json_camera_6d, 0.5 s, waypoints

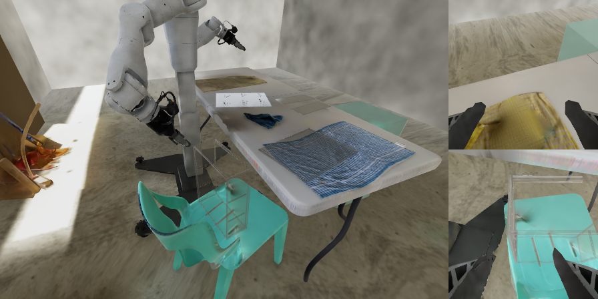R -148 -32 794, 51 50 70, 53 46 -71, 62. L 140 -735 1548, 83 45 33, 5 54 -84, 82. Camera 471, 0 -84 -55
{"right": {"position": [-0.148, -0.032, 0.794], "rotation": [0.673, -0.739, 0.030, 0.534, 0.457, -0.712], "gripper": 0.062}, "left": {"position": [0.140, -0.735, 1.548], "rotation": [0.557, -0.714, -0.424, 0.048, 0.537, -0.842], "gripper": 0.082}}

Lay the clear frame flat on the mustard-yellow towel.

{"right": {"position": [-0.160, -0.026, 0.799], "rotation": [0.676, -0.736, 0.034, 0.536, 0.460, -0.708], "gripper": 0.062}, "left": {"position": [0.140, -0.735, 1.548], "rotation": [0.557, -0.714, -0.424, 0.048, 0.537, -0.842], "gripper": 0.082}}
